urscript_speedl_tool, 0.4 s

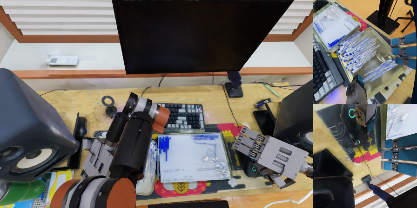R 416 637 136, 21 88 42, 53 26 -81, 42, tips -99 -61 139, -103 -117 138, -77 -133 135, -50 -149 131. L -141 644 102, 47 84 26, -3 31 -95, 115, tips -102 43 145, -146 188 137, -108 191 140, -76 202 138. Camera 722, 4 87 49, 100 -5 0

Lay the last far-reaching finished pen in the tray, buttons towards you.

speedl(in_tool([0.000, 0.000, 0.000, 0.00, 0.00, 0.00]), a=5) # right
rq_move(178) # right
set_thumb([0.000, 0.000, 0.000]) # right
set_index([0.000, 0.000, 0.000]) # right
set_middle([0.000, 0.000, 0.000]) # right
set_ring([0.000, 0.000, 0.000]) # right
speedl(in_tool([-0.010, 0.001, 0.001, 0.00, 0.00, 0.00]), a=5) # left
rq_move(56) # left
set_thumb([0.000, 0.000, 0.000]) # left
set_index([0.000, 0.000, 0.000]) # left
set_middle([0.000, 0.000, 0.000]) # left
set_ring([0.000, 0.000, 0.000]) # left
